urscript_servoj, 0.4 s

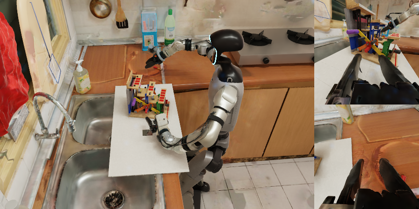R joints -73 -77 71 27 96 36 3, 416 -293 94, 78 7 -62, 3 -100 -8, 35. L joints -30 63 -70 14 -77 -43 -38, 313 119 66, 55 -84 -1, -84 -55 3, 40. Camera 143 1033 919, 12 -76 -64, -99 -16 0
servoj([-1.2674, -1.3457, 1.2347, 0.4777, 1.6748, 0.6352, 0.0439]) # right
rq_move(132) # right
servoj([-0.5165, 1.1058, -1.2208, 0.2478, -1.3391, -0.7496, -0.6603]) # left
rq_move(116) # left

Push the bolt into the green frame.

servoj([-1.1215, -1.3740, 1.0872, 0.4328, 1.6719, 0.6024, -0.0278]) # right
rq_move(135) # right
rq_move(117) # left
